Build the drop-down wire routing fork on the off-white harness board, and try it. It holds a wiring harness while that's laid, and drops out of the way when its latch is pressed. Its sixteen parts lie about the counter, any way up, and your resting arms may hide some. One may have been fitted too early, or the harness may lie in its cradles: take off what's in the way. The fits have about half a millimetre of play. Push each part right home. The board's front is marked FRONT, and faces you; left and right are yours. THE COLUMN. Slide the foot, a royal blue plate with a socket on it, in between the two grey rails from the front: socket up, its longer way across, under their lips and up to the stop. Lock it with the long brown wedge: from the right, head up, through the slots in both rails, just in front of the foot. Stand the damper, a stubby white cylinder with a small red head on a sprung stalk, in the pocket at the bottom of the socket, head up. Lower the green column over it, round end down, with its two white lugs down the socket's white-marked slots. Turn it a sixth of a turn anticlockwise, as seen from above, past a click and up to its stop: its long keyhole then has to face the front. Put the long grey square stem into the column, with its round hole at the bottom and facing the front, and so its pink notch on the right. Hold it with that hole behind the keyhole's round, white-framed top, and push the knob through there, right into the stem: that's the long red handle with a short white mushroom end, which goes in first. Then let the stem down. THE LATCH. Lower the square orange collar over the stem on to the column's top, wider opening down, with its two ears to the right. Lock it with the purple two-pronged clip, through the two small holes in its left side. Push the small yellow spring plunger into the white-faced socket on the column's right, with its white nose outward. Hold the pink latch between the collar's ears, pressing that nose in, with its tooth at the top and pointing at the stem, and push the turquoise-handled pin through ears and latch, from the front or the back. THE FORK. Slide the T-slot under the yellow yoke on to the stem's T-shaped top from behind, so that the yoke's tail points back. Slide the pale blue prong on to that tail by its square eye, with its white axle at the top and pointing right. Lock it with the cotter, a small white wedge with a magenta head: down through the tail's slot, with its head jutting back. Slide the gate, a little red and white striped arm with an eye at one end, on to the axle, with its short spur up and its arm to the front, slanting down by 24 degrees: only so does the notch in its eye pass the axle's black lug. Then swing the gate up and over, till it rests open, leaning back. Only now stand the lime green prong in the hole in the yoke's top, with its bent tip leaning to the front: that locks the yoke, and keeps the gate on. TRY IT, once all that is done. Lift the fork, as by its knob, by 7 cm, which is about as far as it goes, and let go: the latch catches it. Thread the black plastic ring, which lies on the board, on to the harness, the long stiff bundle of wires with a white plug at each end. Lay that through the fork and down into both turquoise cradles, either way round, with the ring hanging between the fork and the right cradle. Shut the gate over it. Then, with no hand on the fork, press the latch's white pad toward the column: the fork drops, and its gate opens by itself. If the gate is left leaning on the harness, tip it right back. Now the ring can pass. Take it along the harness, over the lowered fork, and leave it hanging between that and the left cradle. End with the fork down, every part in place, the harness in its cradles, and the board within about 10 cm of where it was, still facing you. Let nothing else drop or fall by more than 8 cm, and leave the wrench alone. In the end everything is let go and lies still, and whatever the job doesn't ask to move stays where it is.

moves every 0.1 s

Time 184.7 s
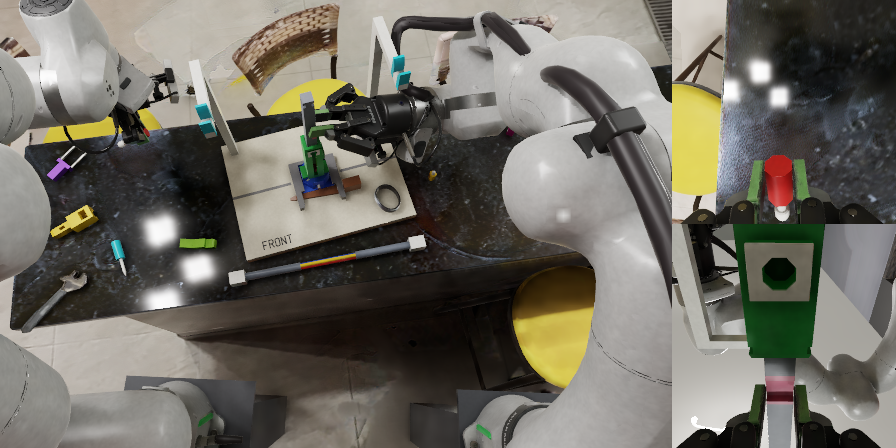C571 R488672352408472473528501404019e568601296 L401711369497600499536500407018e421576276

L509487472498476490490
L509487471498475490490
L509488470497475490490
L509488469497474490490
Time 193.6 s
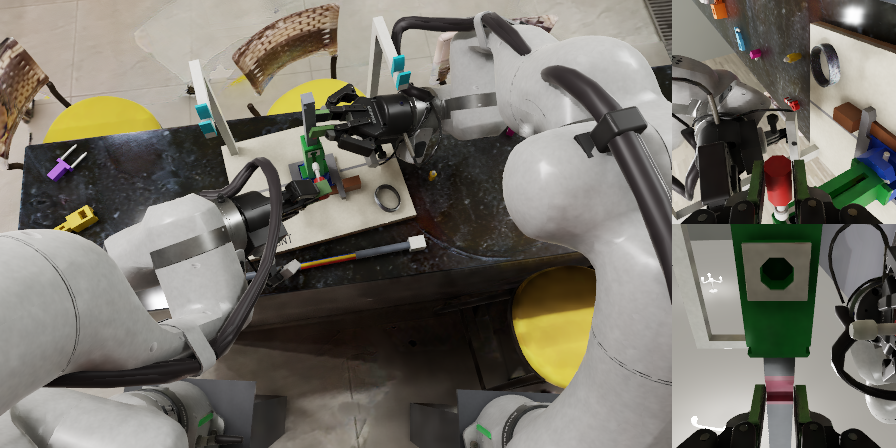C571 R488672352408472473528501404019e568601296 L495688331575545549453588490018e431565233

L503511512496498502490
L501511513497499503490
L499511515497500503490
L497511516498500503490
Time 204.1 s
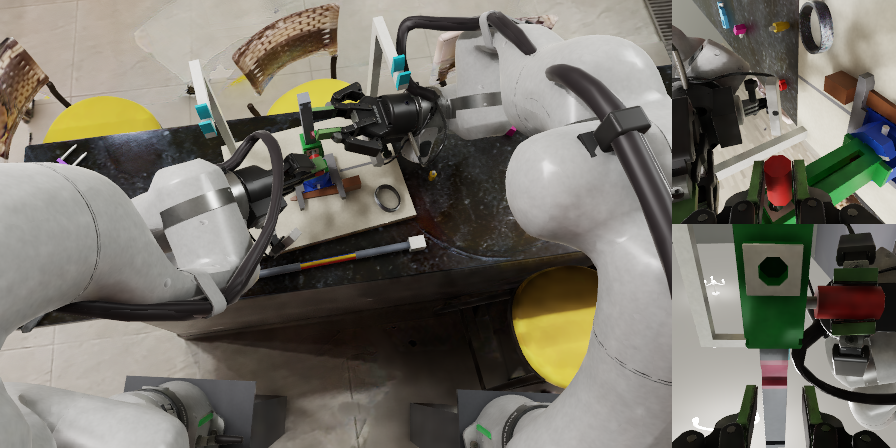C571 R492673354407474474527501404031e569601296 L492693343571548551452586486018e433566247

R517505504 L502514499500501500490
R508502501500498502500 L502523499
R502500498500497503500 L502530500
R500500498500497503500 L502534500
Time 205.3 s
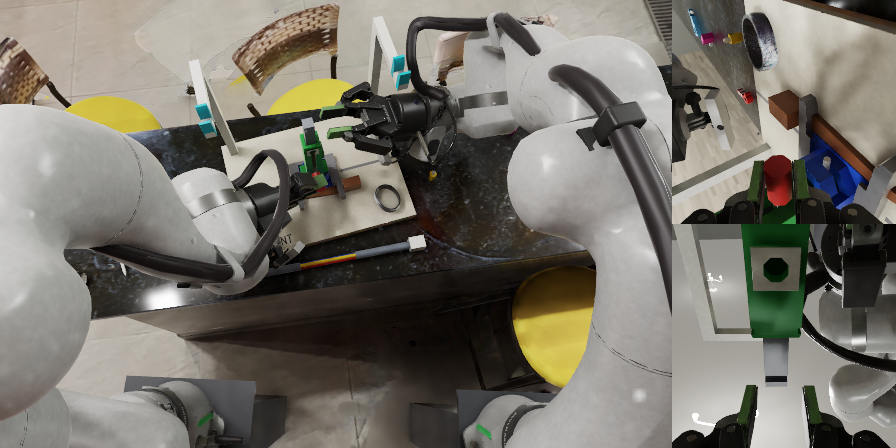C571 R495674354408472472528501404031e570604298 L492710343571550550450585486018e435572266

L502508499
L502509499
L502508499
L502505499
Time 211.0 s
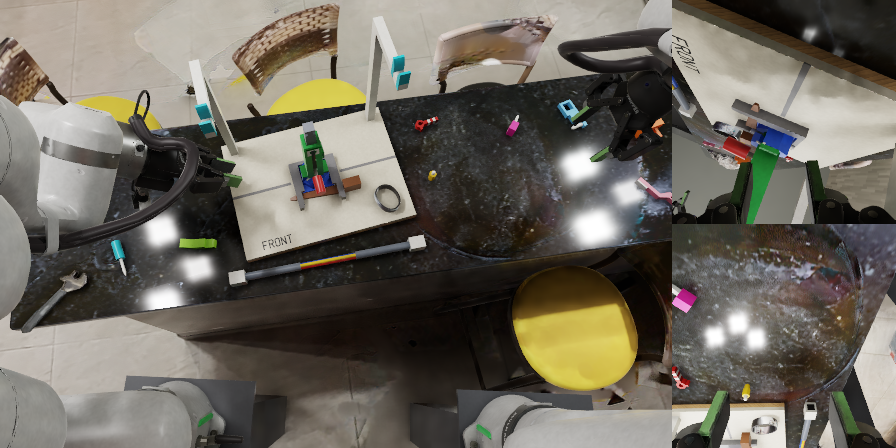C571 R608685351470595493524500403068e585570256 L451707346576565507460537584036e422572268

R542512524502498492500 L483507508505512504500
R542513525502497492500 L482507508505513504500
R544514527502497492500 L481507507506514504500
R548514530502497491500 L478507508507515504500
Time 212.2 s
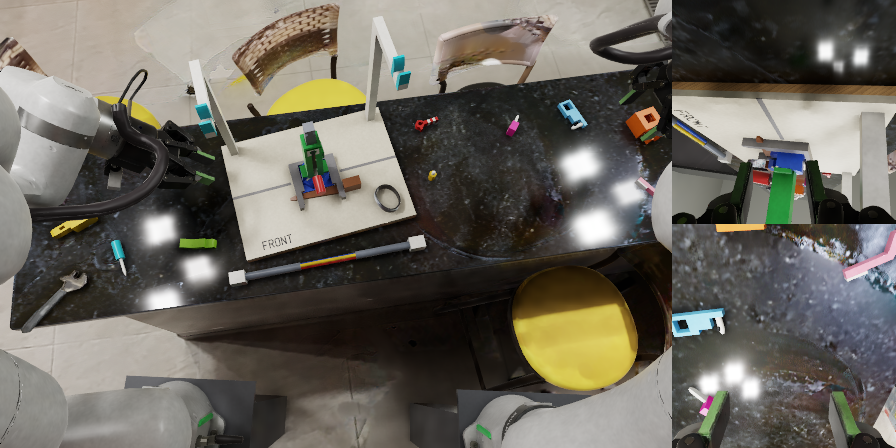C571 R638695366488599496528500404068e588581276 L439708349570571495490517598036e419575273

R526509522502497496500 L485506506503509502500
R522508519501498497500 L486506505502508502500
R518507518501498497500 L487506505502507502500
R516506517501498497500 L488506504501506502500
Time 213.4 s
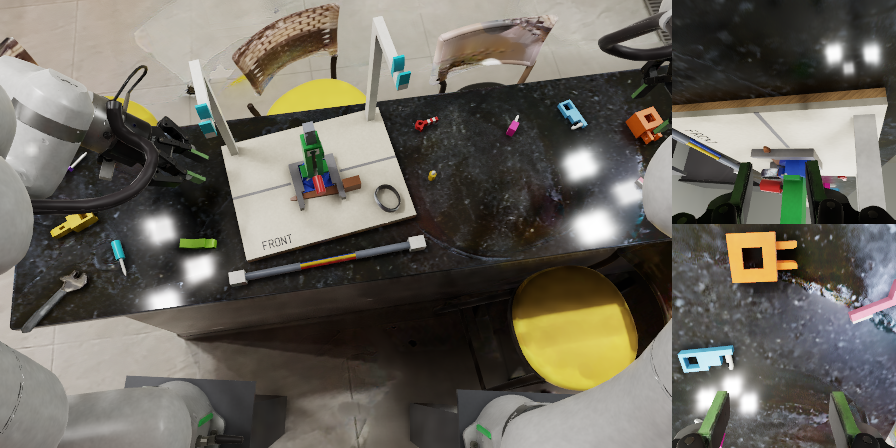C571 R646698372492600497530499405068e591586282 L435709350568573491501511599036e418576275

R506502510 L494504503
R505503508 L496503503
R504503505 L498502502
R503502503
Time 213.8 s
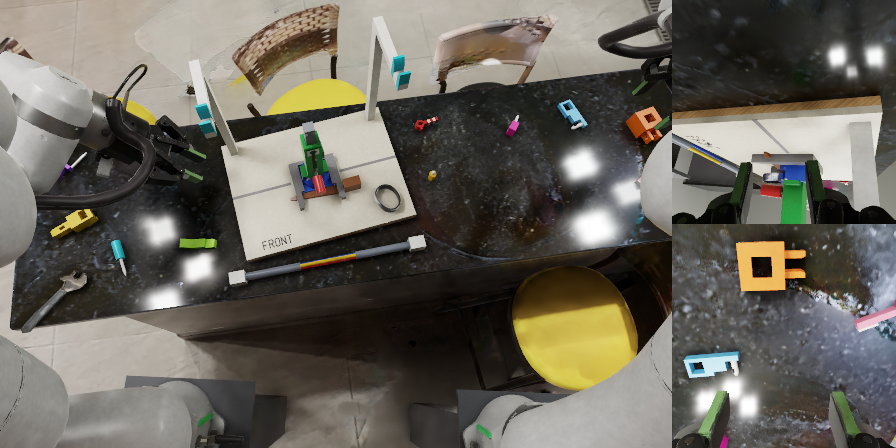C571 R647699374493600498531500405068e591587283 L434710351567574490502512599036e418577277

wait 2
R499499499
R498499498
R498499498
R498499498
R498499498
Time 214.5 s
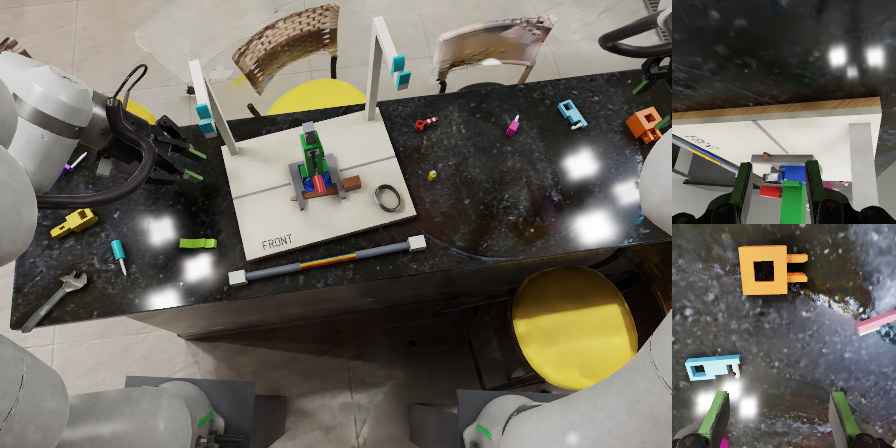C571 R648699374494600498531500405068e591587283 L434710351567574490502512599036e418577277

R498499498
R498499498
R499499498
R511505505501499499500 L494499500503504501500
R523511512501498497500 L488500501505509501500
R534517519502497495500 L483500502507513502500
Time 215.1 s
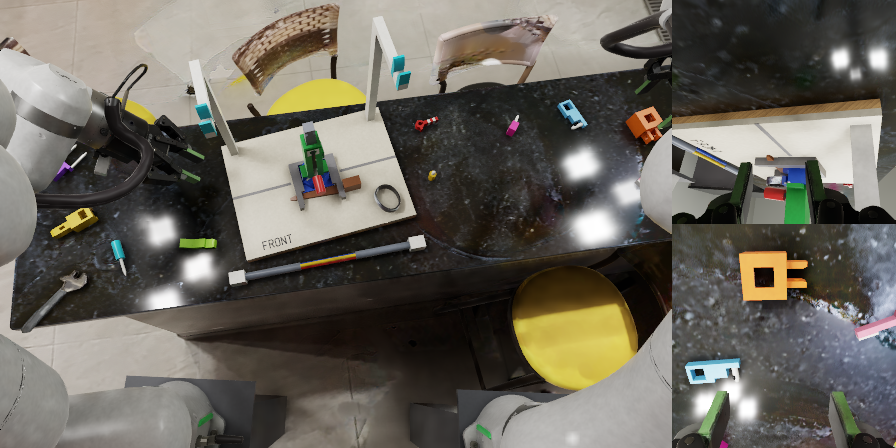C571 R650699375495600498532500405068e592588284 L432710350565575488506511599036e418577277

R532518520502498495500 L485500503507511501500
R532526522501498496500 L484502504508513501500
R531532524501499497500 L483504504508515500500
R532537526 L481506505509517501500
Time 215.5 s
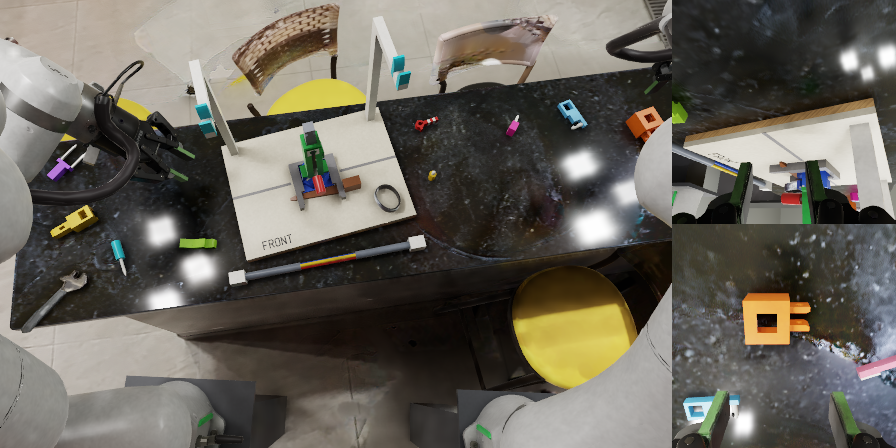C571 R659705379499600499534499406068e595594289 L427710351562577485518505598036e417577277

R526531523 L485506505507513500500
R517522519 L481508506508516500505
R509512516 L476509506510520501505
R503505513 L470509507512524501500
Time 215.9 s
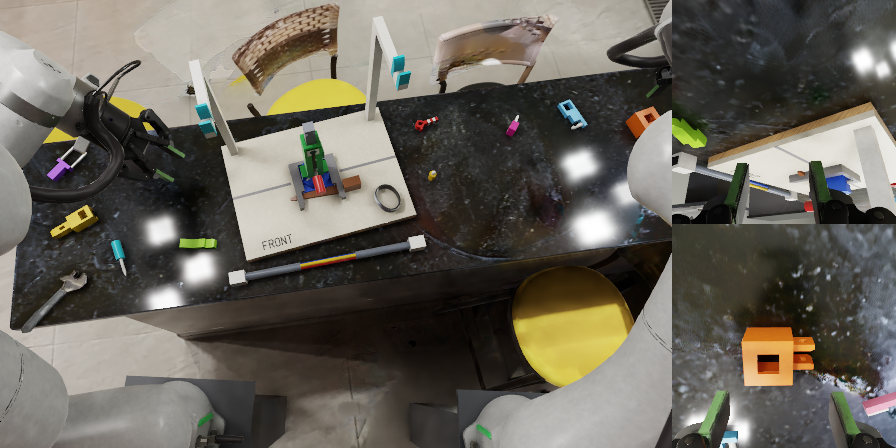C571 R664712381500600498534498406068e598600293 L420710351557580482533498594041e416578279

R501502511 L468508508512526501500
R500502509 L467508509512527501500
R500503508 L467508509512528501500
R501504506 L468508509512528501500
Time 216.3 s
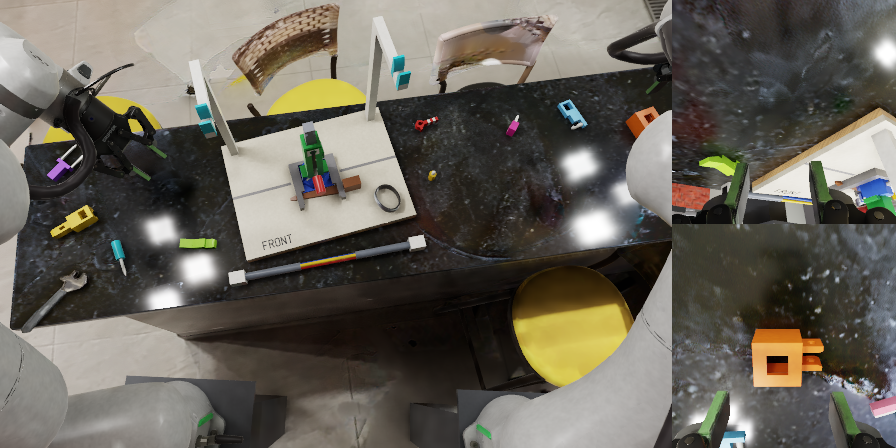C571 R664711383500600500534500406068e598601294 L410711352549584478556489582041e414580280

R501503503 L469508509511528501500
R501502501 L469507509511528501500
L469507509511529501500
L468506509510529501500
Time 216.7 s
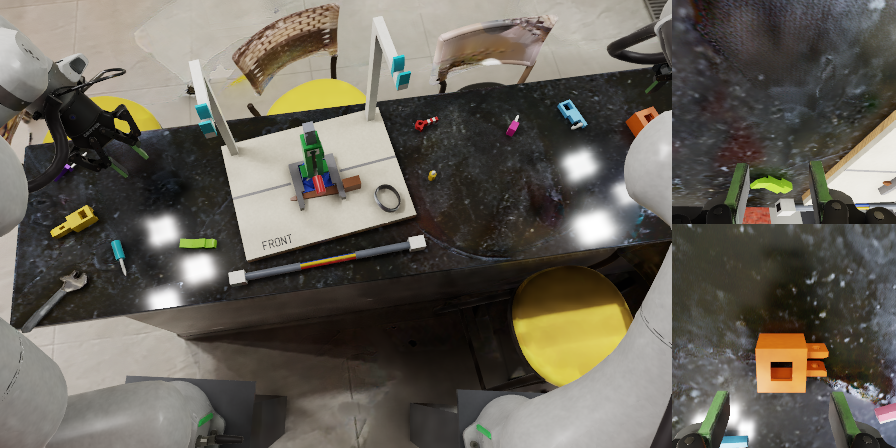C571 R664713384499600500534501406068e599602294 L400711354540588474576484562041e413581282

L468506509510529502500
R499499499 L468506510510529502500
R499499498 L468507510510529502500
R499499498 L467507511510529502500
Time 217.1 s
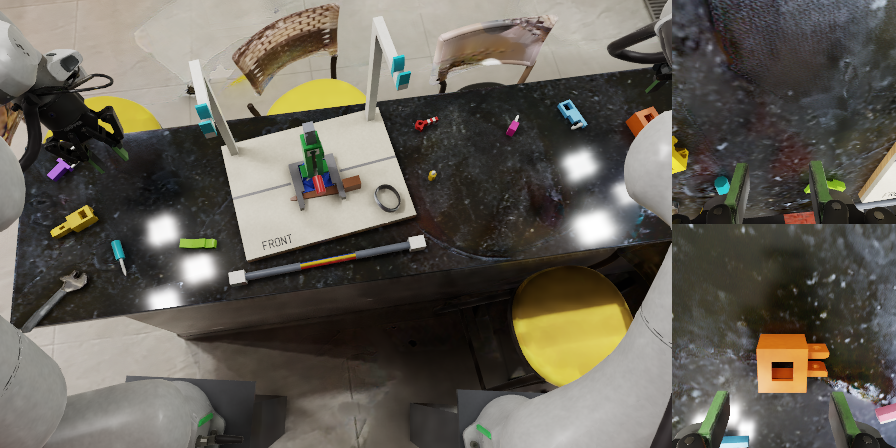C571 R664712384499600501534501406068e599602294 L390710354529591472591482537041e412582282

R499499498 L466508512510529503500
R499499498 L465507513509529503500
L465507513509529503500
L465506513508529503500
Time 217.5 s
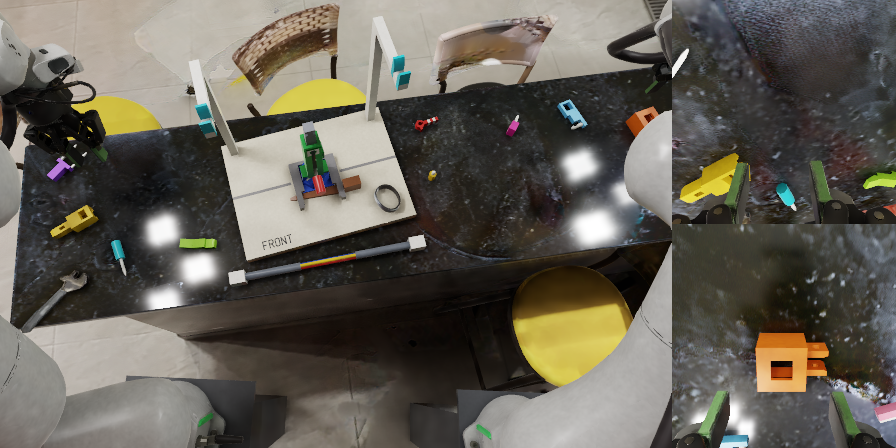C571 R664712384499600500534500406068e599602294 L379709356518594472598485510041e411582282

L465506513507530504500
L465506513506530504500
L466507513506530504500
L467509512505530504500
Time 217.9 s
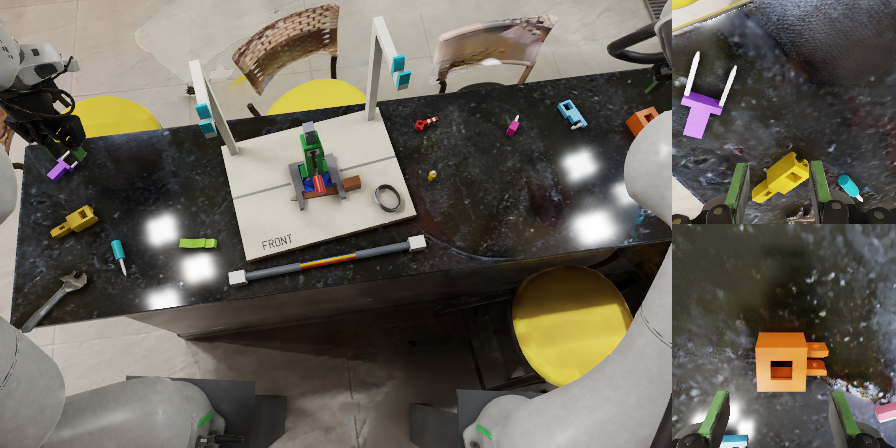C571 R664713384499600500534500406068e599602294 L368709357505596473598490482041e410582283

L468510511505530505500
L470512510504530505500
L473514509503529505500
L482514507502522503500
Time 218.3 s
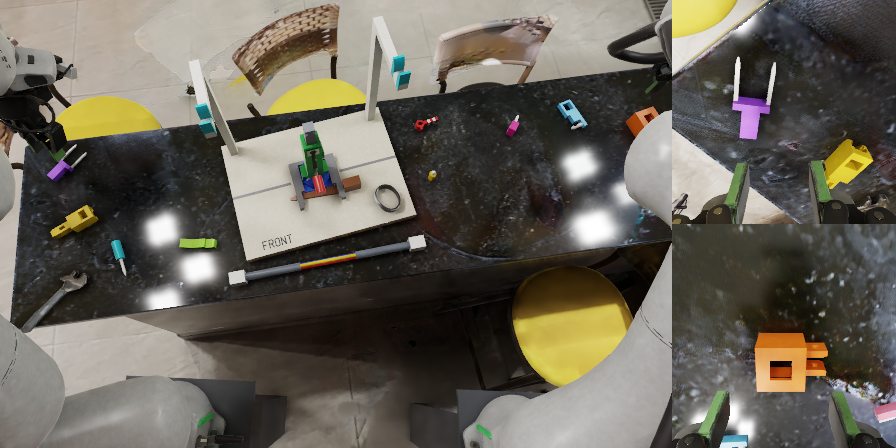C571 R664712384499600500534500406068e599602294 L358709359492597476590497456041e409583283

L488517504501516502500
L491519503501512501500
L492520502501510500500
L492520502501509500500
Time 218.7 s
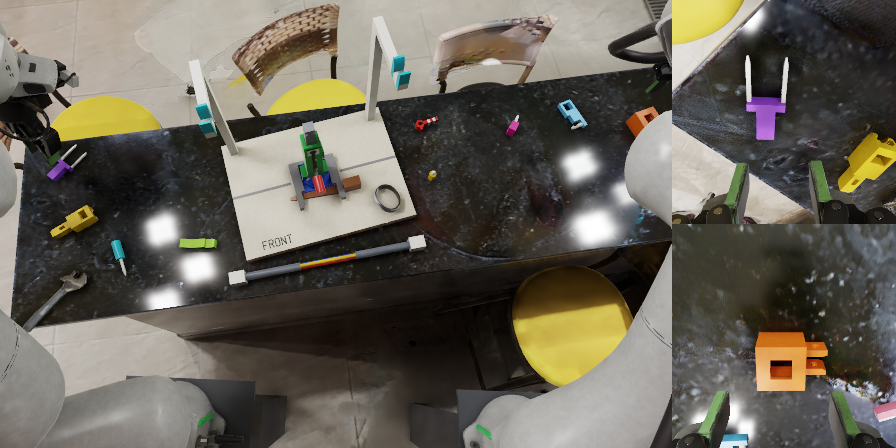C571 R664712384499600500534500406068e599602294 L354712359487596476585498448041e408584284

L493518502501508500500
L494517502502507500500
L495516503502507500500
L495516502502507500500
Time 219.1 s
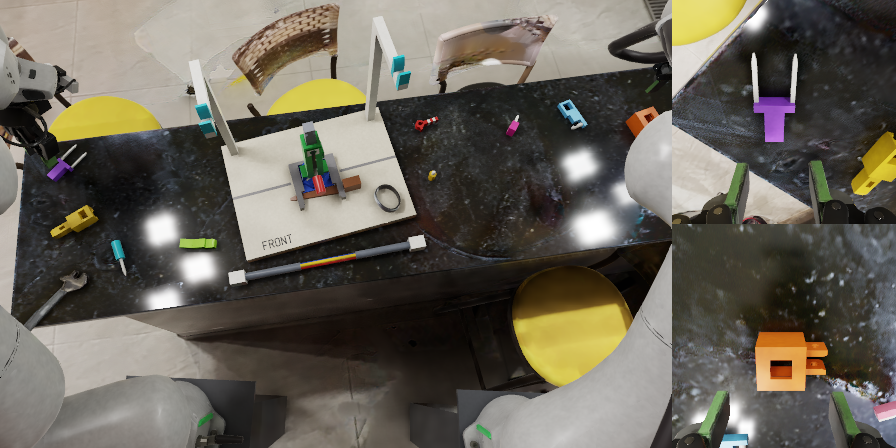C571 R664712384499600500534500406068e599602294 L352714359486596477584499445041e407585285

L497515502501506499500
L499513502501505499500
L500511503501505499500
L501510504502505499500
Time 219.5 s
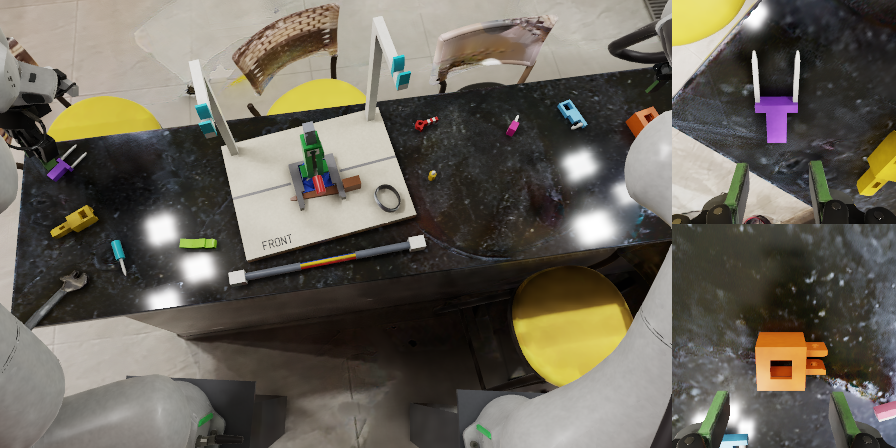C571 R664712384499600500534500406068e599602294 L351715358485596477583499444041e407586286

L501509504502504499500
L501509503502504499500
L502508502501503499500
L502506501
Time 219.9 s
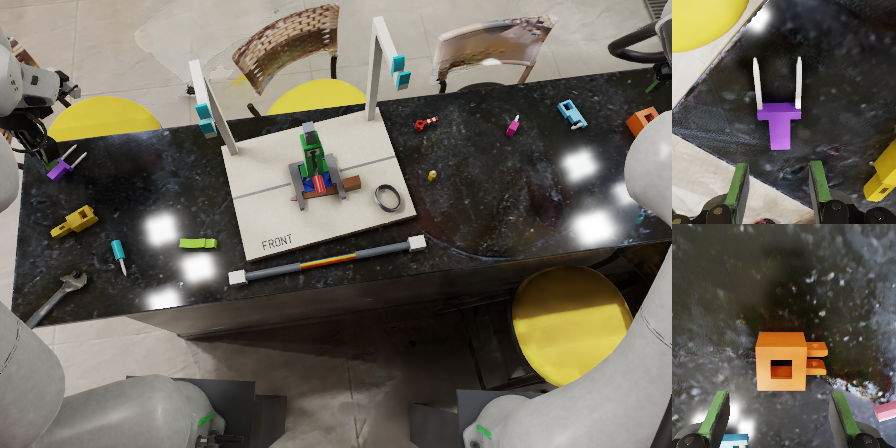C571 R664712384499600500534500406068e599602294 L351717359485596478581500441041e407586286

L502503500
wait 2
L502499500
L502499500
L502499500
L502499500
hold
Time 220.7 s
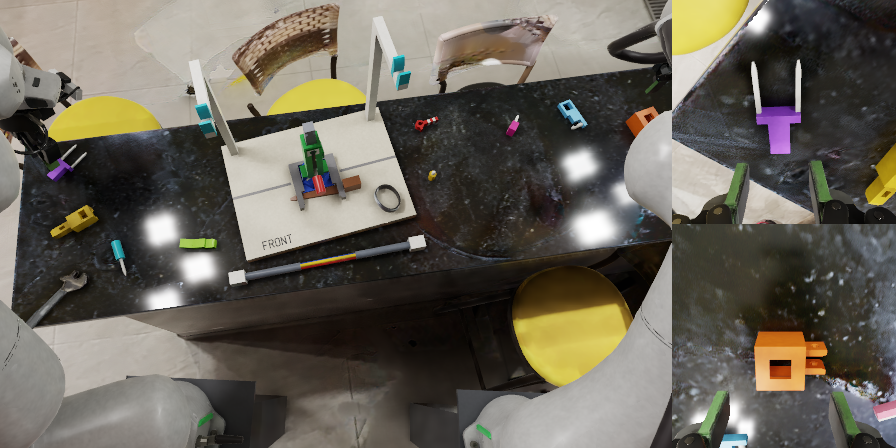C571 R664712384499600500534500406068e599602294 L351718359485597479581499441041e407586287

hold
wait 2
R500510500 L499508498
R500518500 L498516496
R501521501 L497520496
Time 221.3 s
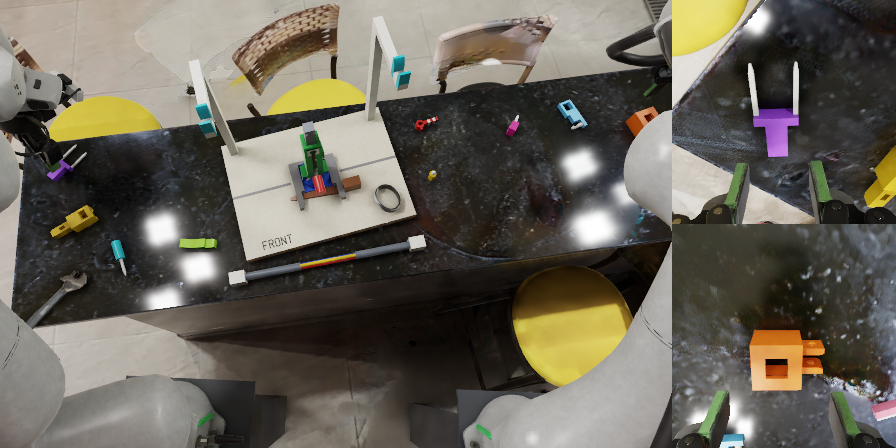C571 R663714383499600499534499406068e599602294 L352719359485597479581499441041e406587287

R502524504 L495522496
R504524507 L494522497
R504523509502499498500 L494519499
R503521510503499499500 L495517499
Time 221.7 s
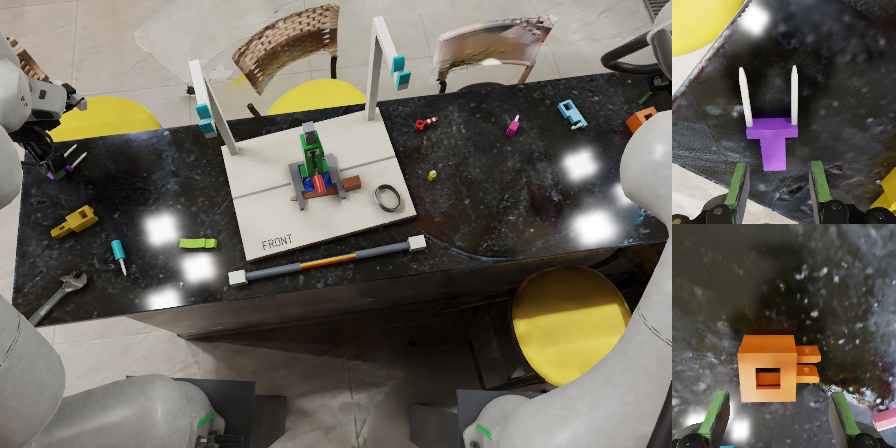C571 R664718381499600498534498406068e599604295 L351724357486597479581499441041e406588288

R502519510503499499500 L495515500
R502518510503500499500 L495514500
R503517510 L495514500
R503517510 L495514500
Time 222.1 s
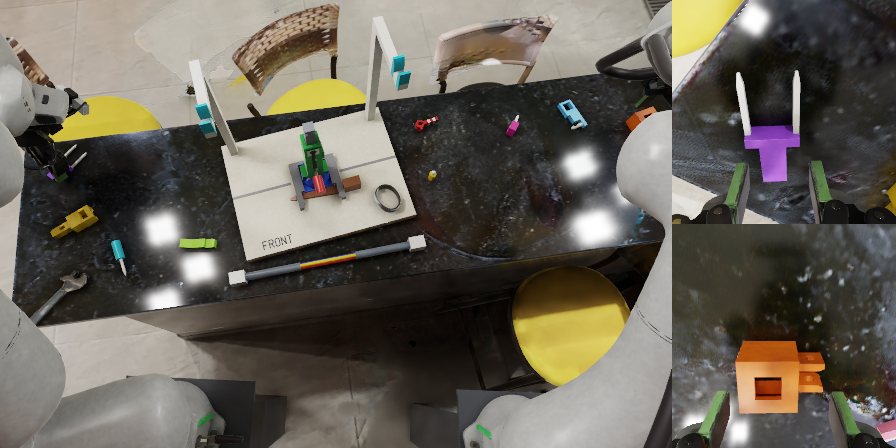C571 R664721381500600498534498406068e599605296 L350727357486597479581499441041e405590290

R502515510 L496511500
R502512510 L496508500
R502510510 L496506501
R503508510 L497505501
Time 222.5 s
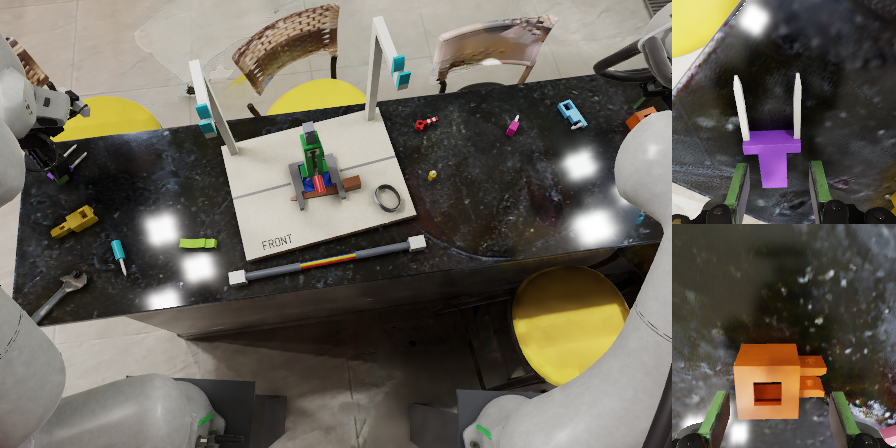C571 R664723382500600498534498406068e599606297 L350728356486597479581499441041e405590290

R503508510 L497504501
R502508508 L497504501
R503506506 L497503501
R503503504 L497502502
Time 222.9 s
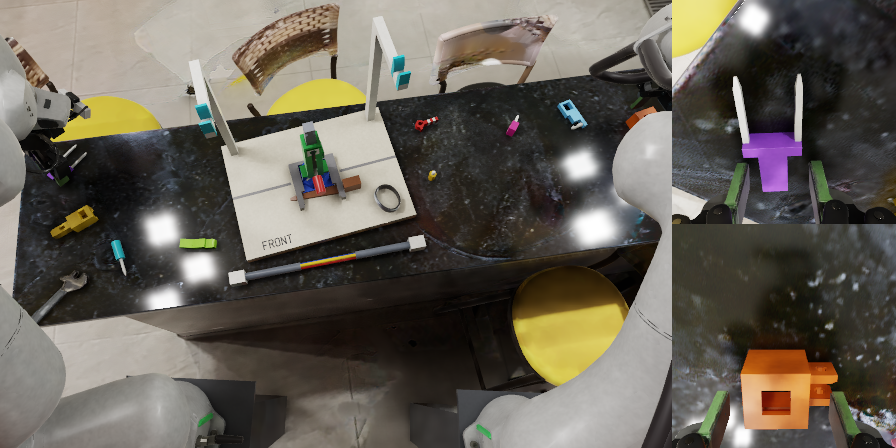C571 R664725383500600500534500406068e599607297 L350730356486597479581499441041e404591290

R503500503 L498500502
R502498503 L498499502
R501498502 L499499502
hold
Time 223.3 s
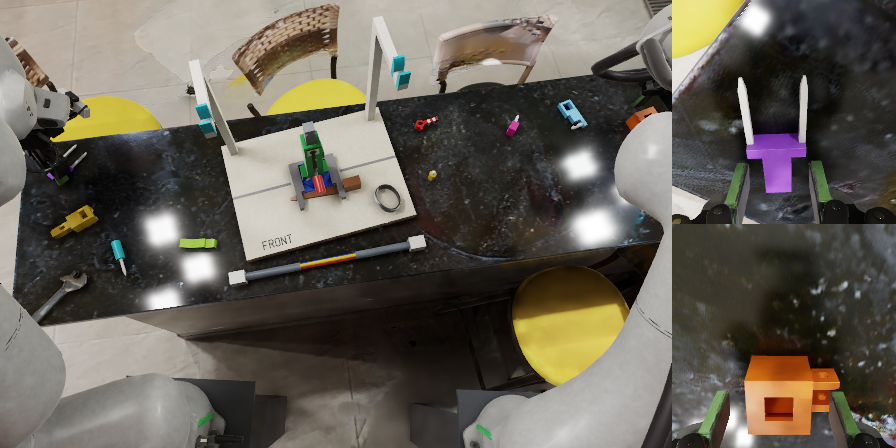C571 R665725384500600501534501406068e600607297 L350730357485597479581499441041e404591291

hold
hold
hold
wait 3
R499499499499500501460 L500500499500501500460
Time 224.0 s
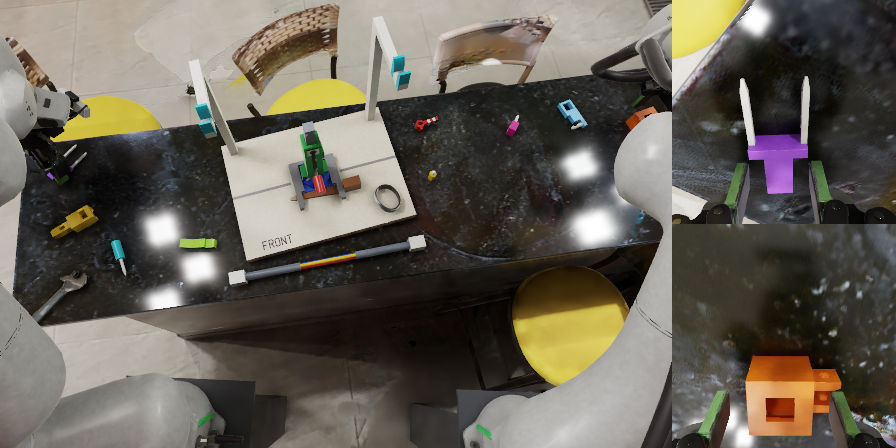C571 R664725384500600501534501406066e600608297 L350730357485597479581499441040e404591291

R499499499499500501460 L500500499500501500460
R499500499499500500460 L500500499500500501462
R500500499500500500460 L500500499500500501471
R501500499500500500460 L500500499500500501481
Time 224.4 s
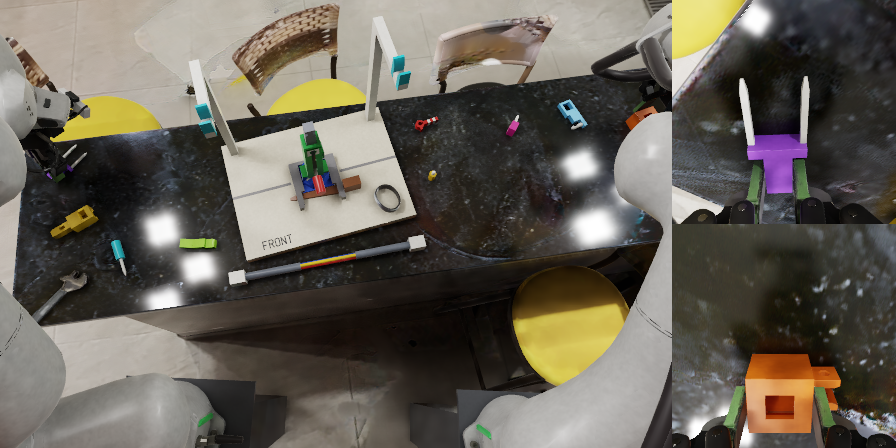C571 R664725384500600500534500406044e600608297 L349730357485597479580499440018e404591291

R501500499500500500460 L500500499500500500482
R501500499500500500460 L501500499500500500482
L501500499500499500482
hold
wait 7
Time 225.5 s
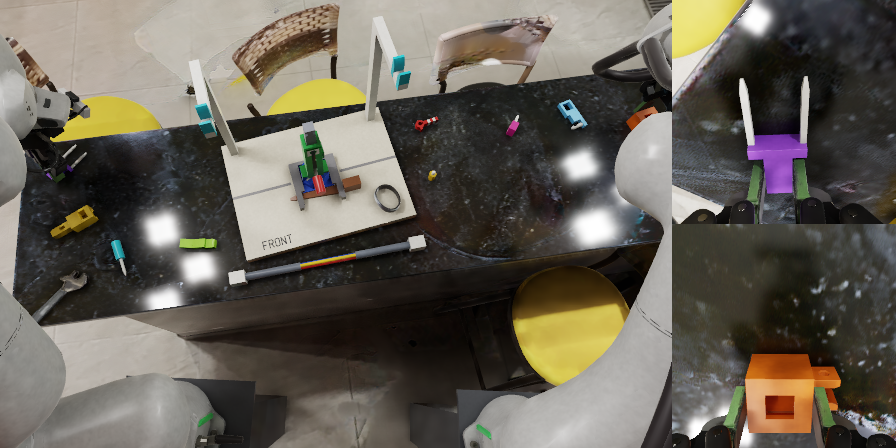C571 R664725384500600500534500406044e600607297 L349730357485597479580500441018e404591291

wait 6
R496485499
R494469499
R476453495
R460441491
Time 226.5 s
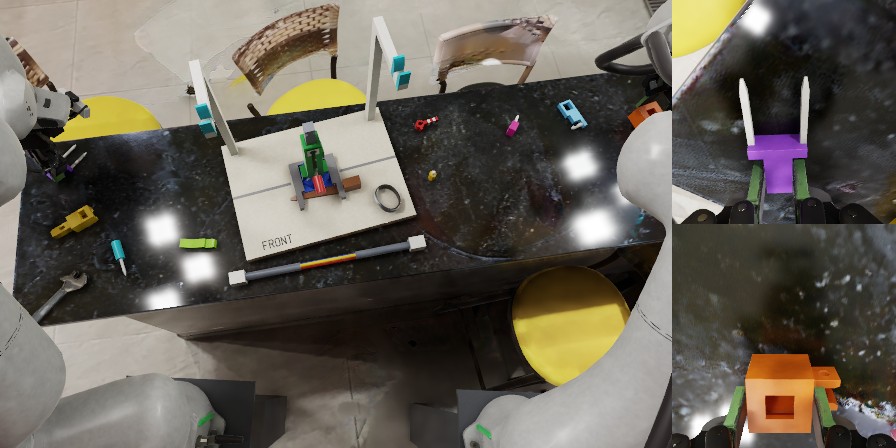C571 R662719385499600501535502406044e599605296 L349730357485597479581500441018e404591291

R450446486499498499490
R446456480499496499490
R448466475498495500490
R463478475498497499490
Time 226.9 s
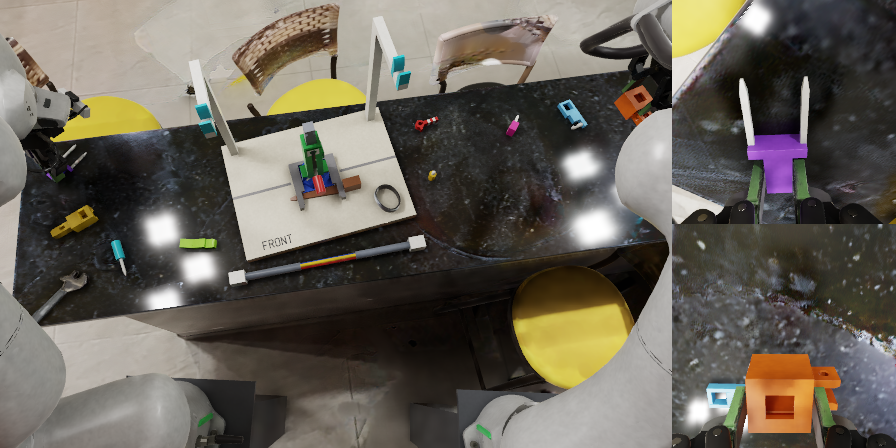C571 R647707384498600502541502409044e591594290 L349730357485597479581500441018e404591291

R465481476499497499490
R464481477499496499490
R459479478500494499490
R466482482500495498490
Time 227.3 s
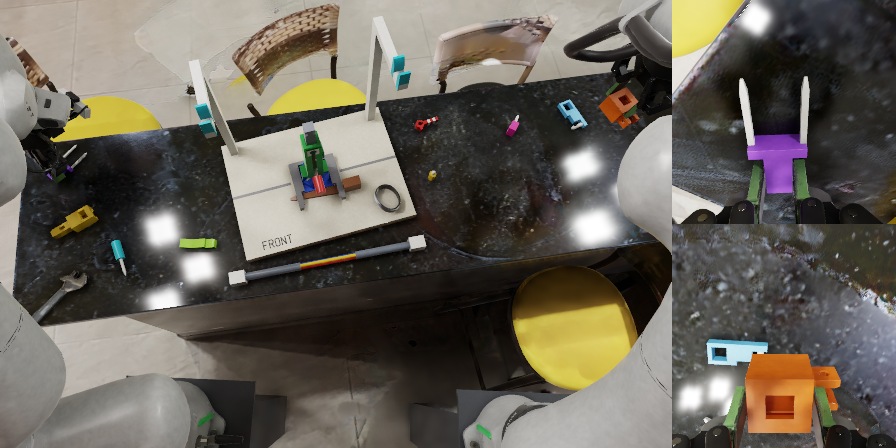C571 R637703381496600500546502411044e588588285 L350730357485597479581500441018e404591291

R464481481501494498490
R463480480501494498490
R459479479502493498490
R467482482502494498490
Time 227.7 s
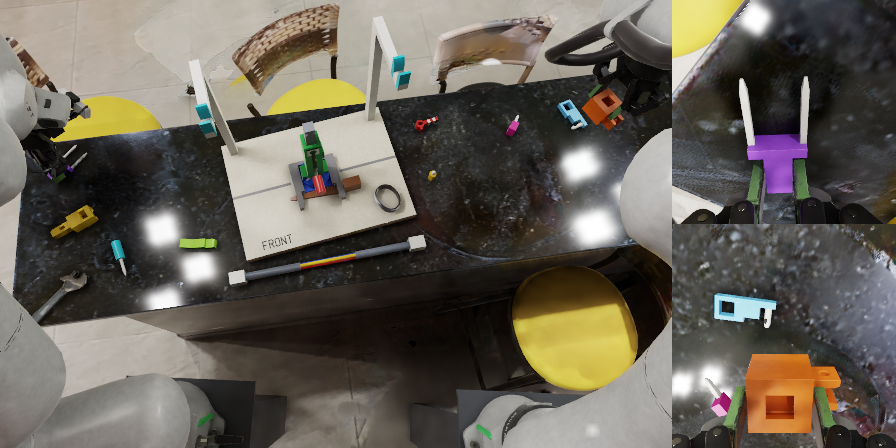C571 R626698377495600499552502415044e584583279 L350730357485597479581500441018e404591291

R465481482503493498490
R464481480503493498490
R459479479503491498490
R467482482503493498490
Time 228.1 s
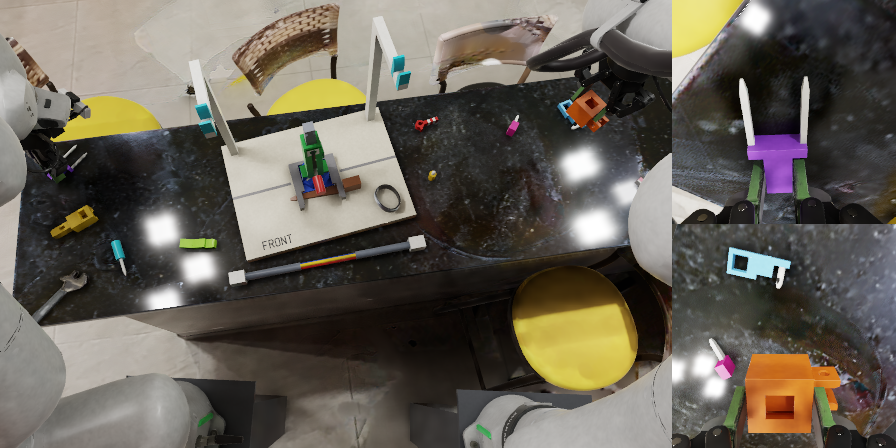C571 R616694373494600499559502419044e582578273 L350730357485597479581500441018e404591291

R466481480503493498490
R465480479503492498490
R461479477503491498490
R468482480504493498490
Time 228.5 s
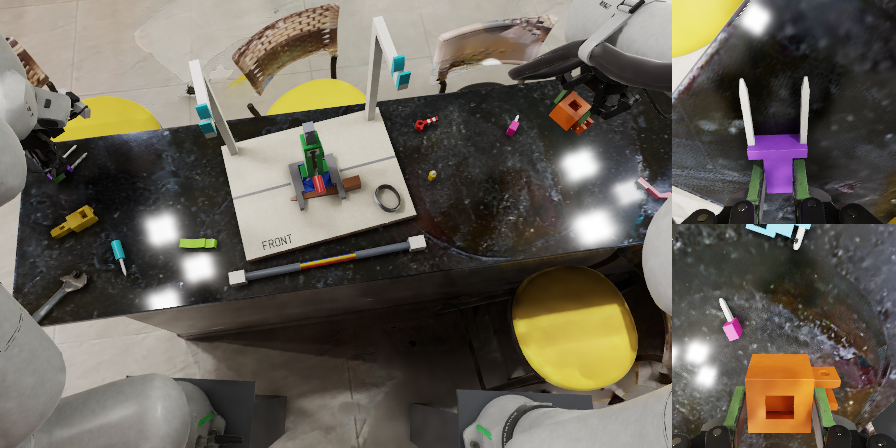C571 R605690369494600499566503425044e581574265 L350730357485597479581500441018e404591291

R468481478504493498490
R467480477504493498490
R463478475504492498490
R469481479503494498490
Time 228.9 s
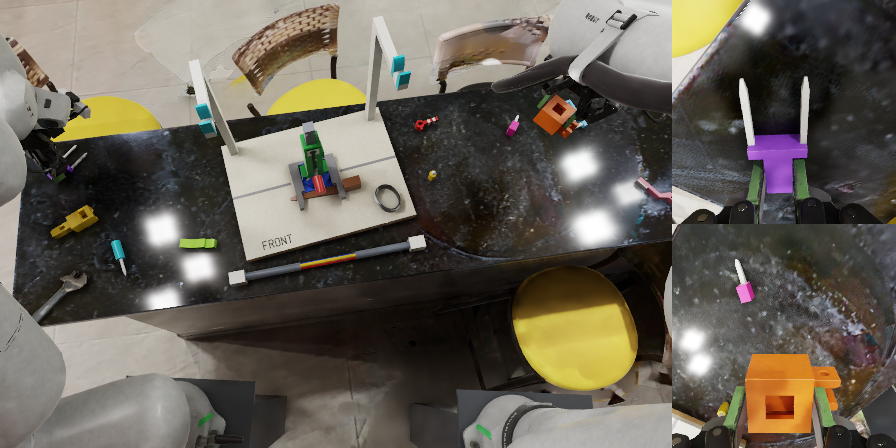C571 R596685364493600499572504431044e580570258 L350730357485597479581500441018e404591291

R468480477503493498490
R468480475503493498490
R464478472503492498490
R471481475502494498490
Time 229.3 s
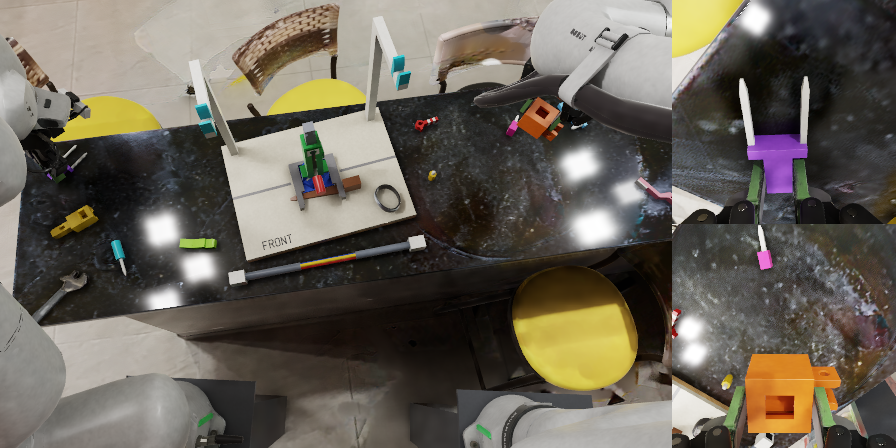C571 R586681360493600501578506438044e580568250 L350730357485597479581500441018e404591291

R470480473502493498490
R469479472502493498490
R465478470502492498490
R472481474502494498490
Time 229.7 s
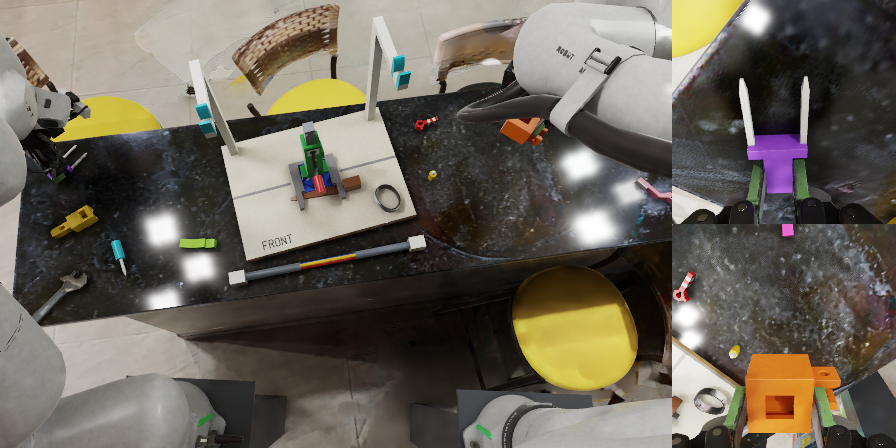C571 R576676354493600501584506446044e581566242 L350730357485597479581500441018e404591291

R470481474502493498490
R469481474502492498490
R464480473502490498490
R472483477502492498490
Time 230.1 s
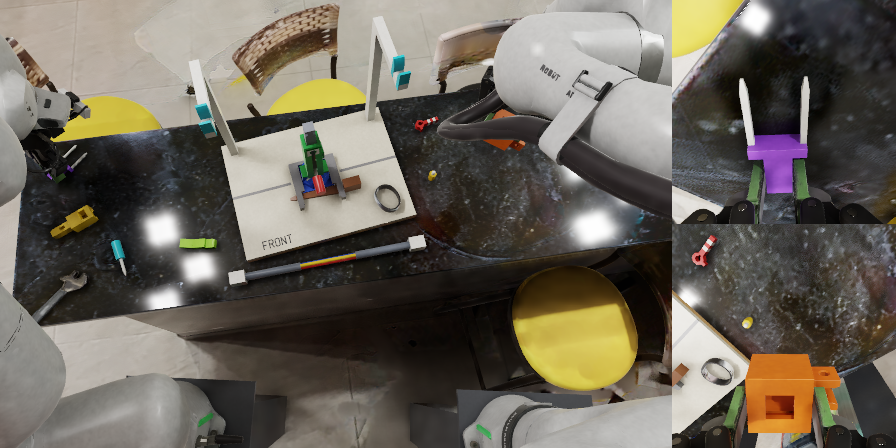C571 R566671349492600501588507454044e581565236 L350730357485597479581500441018e404591291

R471483479502491497490
R469483480502490497490
R463483480502489497490
R471486483502491497490
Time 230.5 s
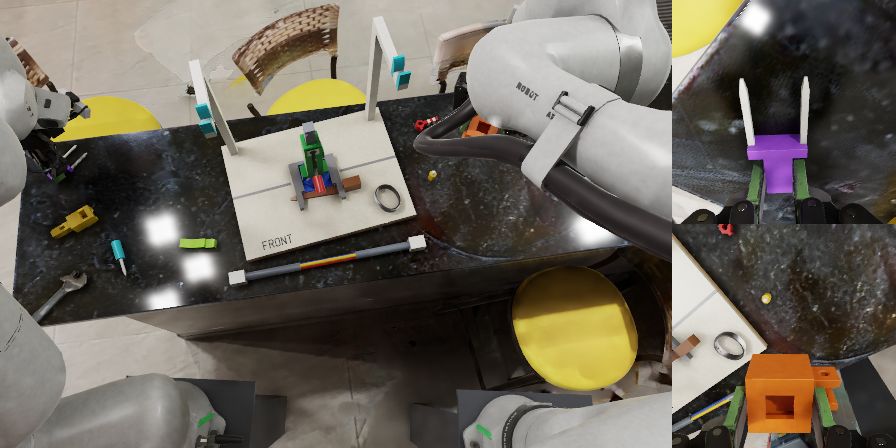C571 R555667344493600500593507463044e581565232 L350730357485597479581500441018e404591291

R470486485502490497490
R469486487502489497490
R463485488502487497490
R471486491502489497490
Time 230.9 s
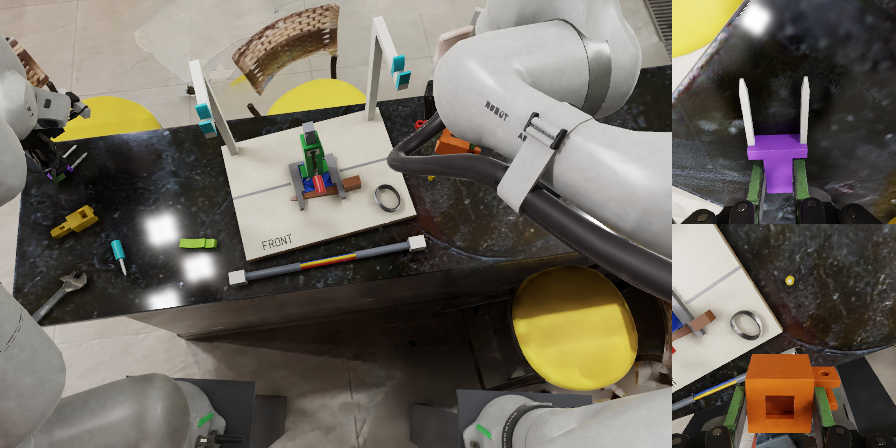C571 R544664341493600500596506473044e581565230 L350730357485597479581500441018e404591291

R469486496502488497490
R467486500502487497490
R461486502502486497490
R468489504502489497490
